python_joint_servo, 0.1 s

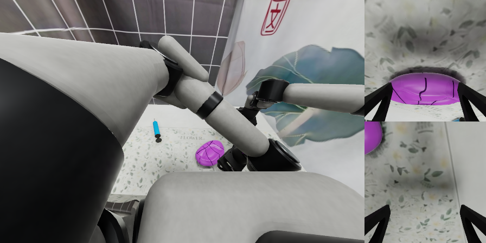R joints -60 71 -64 -131 12 67 -57, 402 -227 84, 0 0 -100, 94 -34 0, 89. L joints -87 -8 -98 -122 3 76 -60, 246 -120 58, 22 18 -96, -64 77 0, 83. Torso joints 504. Base. Camera 65 62 484, 69 1 -72, 0 -100 -1
right.servo_j([-1.045, 1.240, -1.125, -2.286, 0.207, 1.166, -0.991])
right.gripper.move(0.089)
left.servo_j([-1.518, -0.147, -1.703, -2.135, 0.048, 1.326, -1.047])
left.gripper.move(0.083)
torso.move(0.504)
base.move(0.000, 0.000, 0.000)

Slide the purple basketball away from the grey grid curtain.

left.servo_j([-1.445, -0.185, -1.764, -2.073, 0.033, 1.328, -1.002])
